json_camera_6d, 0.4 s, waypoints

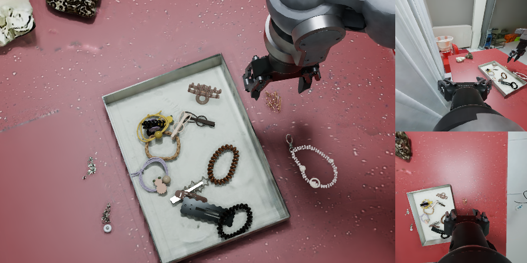R 124 -61 1002, 1 31 95, 99 -16 4, 65. L -315 141 803, 0 -59 81, 100 1 1, 102. Camera 1021, 0 -31 -95
{"right": {"position": [0.124, -0.061, 1.002], "rotation": [-0.168, -0.935, 0.312, 0.986, -0.164, 0.039], "gripper": 0.065}, "left": {"position": [-0.315, 0.141, 0.803], "rotation": [0.020, -0.806, -0.591, 1.000, 0.015, 0.014], "gripper": 0.102}}

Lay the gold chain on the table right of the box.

{"right": {"position": [0.110, -0.039, 0.967], "rotation": [-0.173, -0.935, 0.310, 0.985, -0.167, 0.047], "gripper": 0.090}, "left": {"position": [-0.315, 0.141, 0.803], "rotation": [0.020, -0.806, -0.591, 1.000, 0.015, 0.014], "gripper": 0.102}}
